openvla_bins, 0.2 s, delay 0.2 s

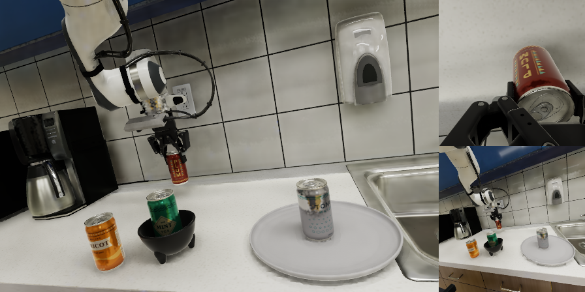R -140 48 865, 26 91 32, -90 10 42, 58. Camera 293, -19 -97 -17

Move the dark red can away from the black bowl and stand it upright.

128 134 135 128 128 128 51
